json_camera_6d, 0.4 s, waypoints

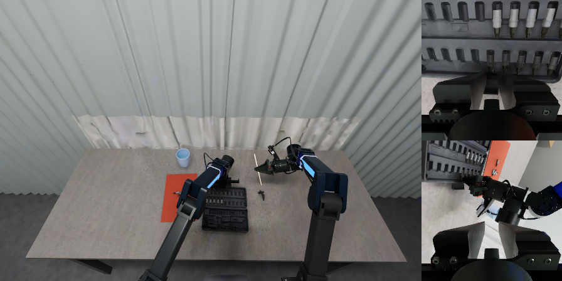R 222 139 936, -88 20 44, -48 -31 -82, 21. L 68 259 1082, 10 59 80, -99 1 12, 16. Camera 1016, 0 -67 -74
{"right": {"position": [0.222, 0.139, 0.936], "rotation": [0.031, 0.928, -0.370, -0.483, -0.310, -0.819], "gripper": 0.021}, "left": {"position": [0.068, 0.259, 1.082], "rotation": [-0.060, 0.809, -0.584, -0.993, 0.012, 0.120], "gripper": 0.016}}

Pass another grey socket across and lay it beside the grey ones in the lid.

{"right": {"position": [0.223, 0.140, 0.936], "rotation": [0.034, 0.929, -0.367, -0.484, -0.306, -0.820], "gripper": 0.022}, "left": {"position": [-0.004, 0.247, 1.032], "rotation": [-0.063, 0.815, -0.575, -0.992, 0.011, 0.125], "gripper": 0.016}}
